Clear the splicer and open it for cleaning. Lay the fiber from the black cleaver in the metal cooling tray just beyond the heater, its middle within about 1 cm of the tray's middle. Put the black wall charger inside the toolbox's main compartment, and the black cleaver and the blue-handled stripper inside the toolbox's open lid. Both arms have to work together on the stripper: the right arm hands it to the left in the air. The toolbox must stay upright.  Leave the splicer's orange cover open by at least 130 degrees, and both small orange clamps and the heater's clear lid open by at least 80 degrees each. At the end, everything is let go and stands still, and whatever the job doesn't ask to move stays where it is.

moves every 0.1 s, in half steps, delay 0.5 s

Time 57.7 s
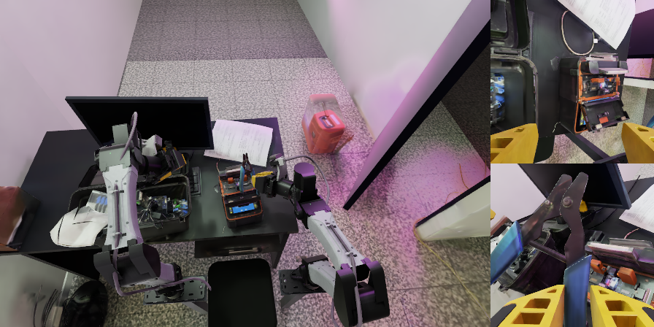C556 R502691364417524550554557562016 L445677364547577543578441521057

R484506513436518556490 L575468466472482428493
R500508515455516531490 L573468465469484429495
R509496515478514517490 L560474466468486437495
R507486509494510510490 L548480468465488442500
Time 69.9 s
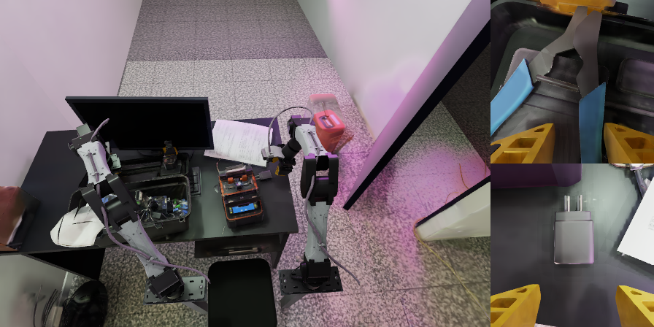C556 R528733399456589491480501598052 L365719385479597515591514540033

R495508496
hold
hold
R499496502
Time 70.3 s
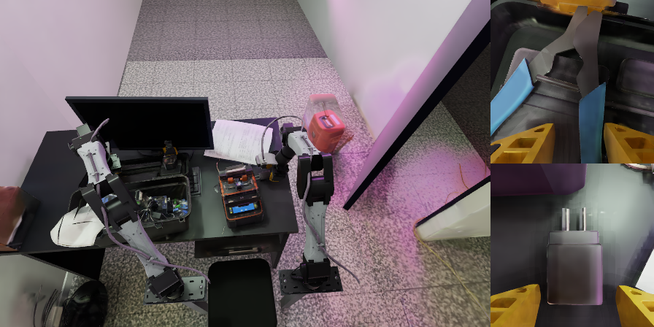C556 R523742397456589490480501598052 L365719385479597515591514540033

R499496502
R499496502
hold
hold
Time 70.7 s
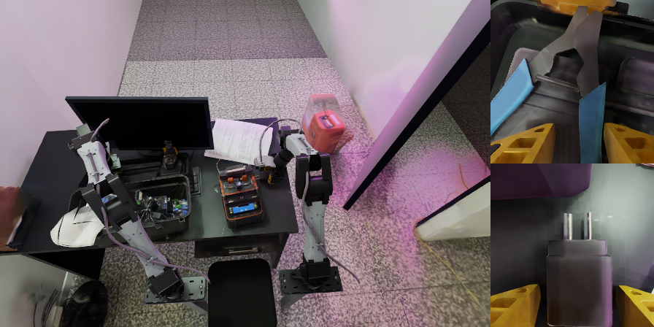C556 R521744396456589489481503598052 L365719385479597515591514540033

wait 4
R501498503502500501460
R501498503502500501460
R502498501500500500464
R502498501500500500463
R502498501500500500463
hold
hold
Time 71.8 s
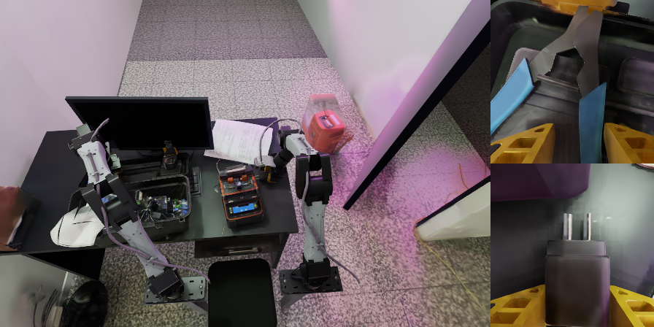C556 R521744396456589489481503598037 L365719385479597515591514540033

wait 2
R503472503 L506472496
R506446502 L515446491
R504410510506502502490 L516406483508504501500
R502382520512504503490 L516376483519510501500
R502352522516508504490 L513350464535522499513
R503328523520512504490 L511342448546532498513
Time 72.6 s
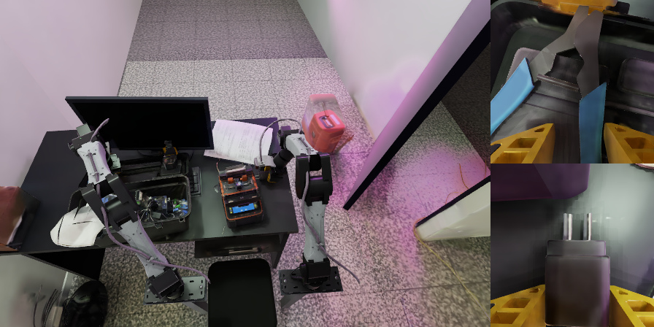C556 R521744396456589488481503598038 L365719385479597514591514540033

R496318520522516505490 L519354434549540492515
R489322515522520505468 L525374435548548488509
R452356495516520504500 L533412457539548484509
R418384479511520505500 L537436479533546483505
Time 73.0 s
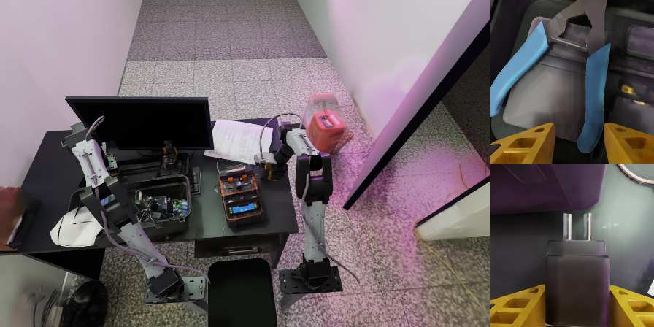C556 R522735394456588483481509598038 L366709378479597512591515540037

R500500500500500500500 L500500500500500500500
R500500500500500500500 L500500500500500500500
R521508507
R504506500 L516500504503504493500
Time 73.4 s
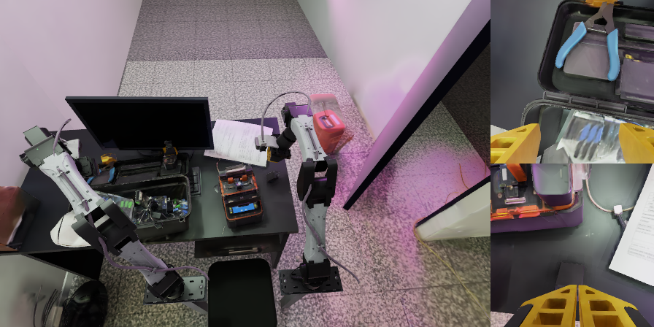C556 R521710396454588492488503599000 L362684362480592534594509533056

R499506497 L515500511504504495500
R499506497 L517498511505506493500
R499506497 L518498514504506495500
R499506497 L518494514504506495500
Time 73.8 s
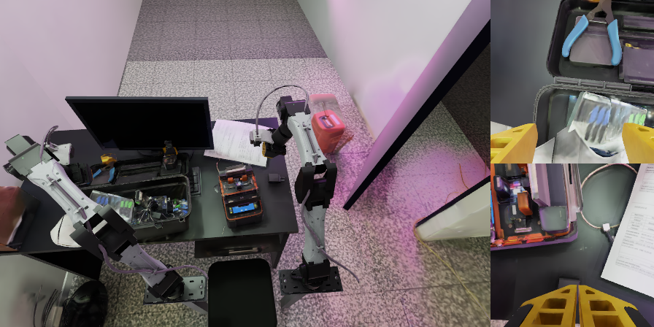C556 R516703396452588496491500600000 L361682357482591537595507529059

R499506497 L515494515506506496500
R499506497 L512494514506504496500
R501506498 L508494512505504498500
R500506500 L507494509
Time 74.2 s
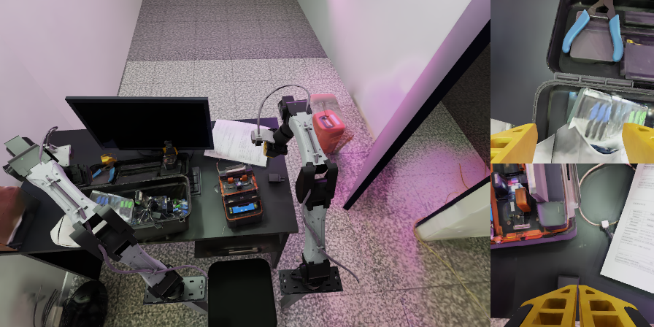C556 R517703396452588496492500600000 L361683356482592536595507530059

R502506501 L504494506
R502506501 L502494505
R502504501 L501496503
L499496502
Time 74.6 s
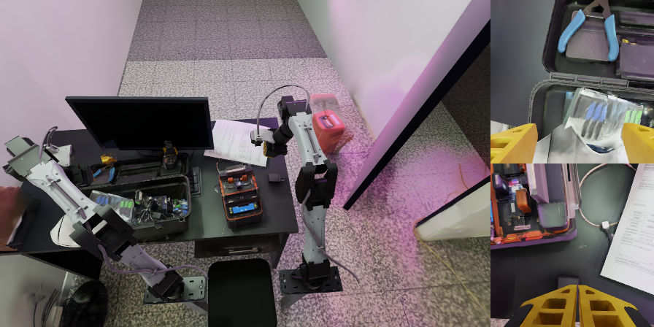C556 R516703396452588496492500600000 L362683356484592537596505529059

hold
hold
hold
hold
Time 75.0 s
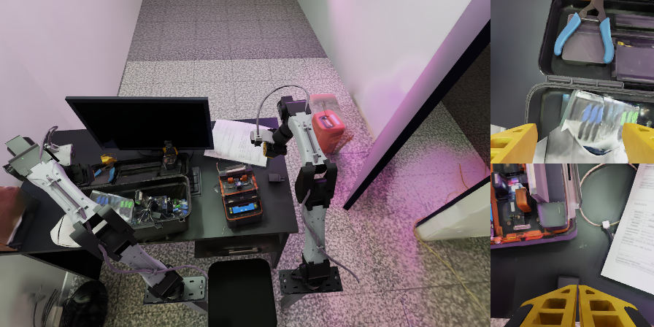C556 R516704396453588496491500600000 L363683357485591538596504528059

hold
R516520498500504500514
R535540495500508500510
R562566487499514497524
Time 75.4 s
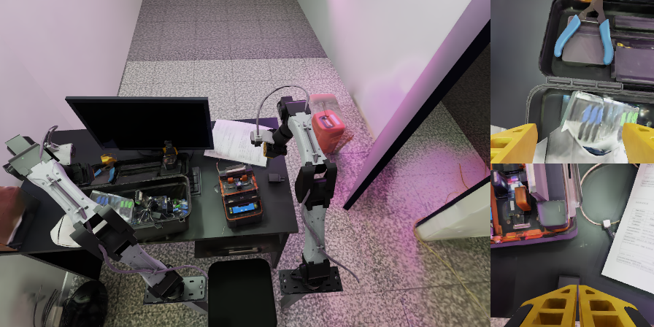C556 R517704396453588496491500600000 L363682357485591538596504528059

R587562484503520497517
R600556483506522496526
R600558483506520496518
R580546485505516498517
R561532489507510499509
R535502495509504499500
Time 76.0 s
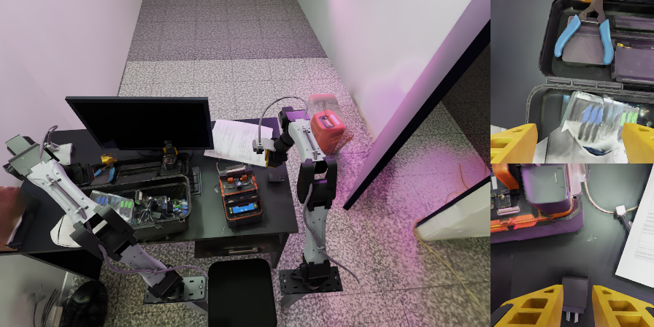C556 R519716394454588492493506600019 L363682357485591538596504528059

R518484499512502498500
R511474505513500499500
R509472504511500500500
R509472504511500500500
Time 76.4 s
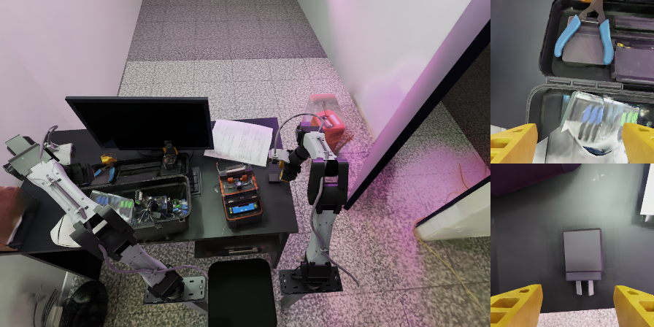C556 R535732391455589496507508599051 L363682357485591538596504528059

R509470504511500500500
R509476504509500499500
R506486502
hold
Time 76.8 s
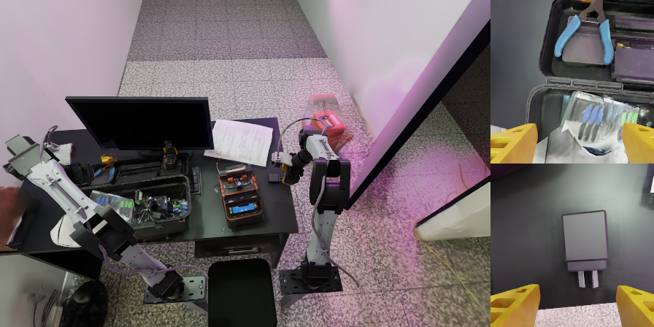C556 R538735390455589497509508599053 L363682357485591538596504528059

hold
hold
hold
hold
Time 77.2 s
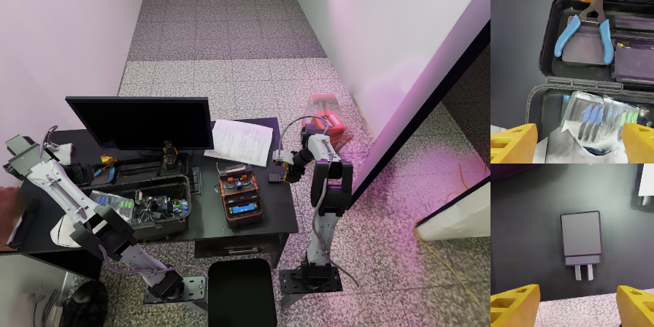C556 R538731391456590501509504600053 L363682357485591538596504528059

R488520504500494500500
R477538508501490503500
R467556506499486502500
R458574498495484502500
R454580492490486502500
R458578487488492504500
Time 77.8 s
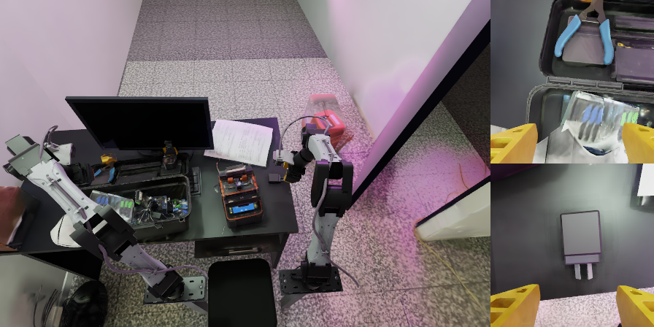C556 R539731391456590501509503600053 L363682357485591538596504528059

R472554488488496502500
R479538487488498502500
R483528489490498502500
R485528489490498502500
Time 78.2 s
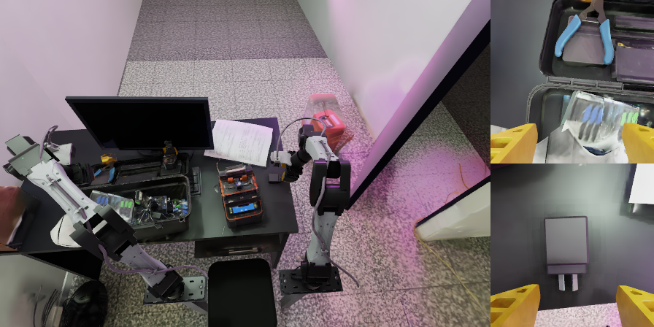C556 R536736394456590504504497600053 L363682357485591538596504528059

R485528489490498502500
R484526491490498502500
R486522492492498503500
R491512496
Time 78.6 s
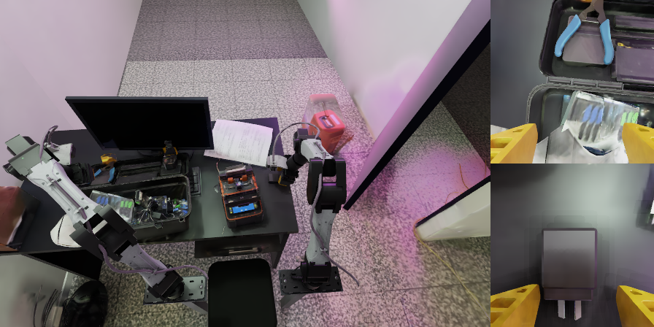C556 R533741394456590502501498600053 L363682357485591538596504528059

R494502500
hold
hold
hold
hold
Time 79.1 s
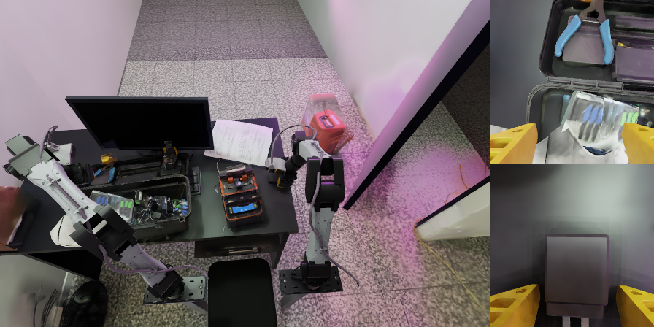C556 R532744393456590499500502600053 L363682357485591538596504528059

hold
hold
R502498501500500500460
R502498501500500500460
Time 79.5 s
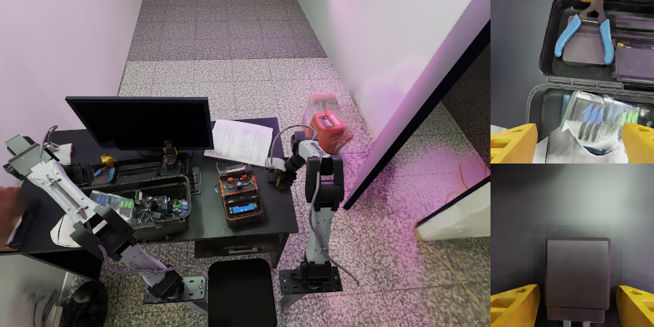C556 R532744392455589498500502600053 L363682357485591538596504528059

R502498501500500500463
R501498503501500498463
R501498503501500498463
hold
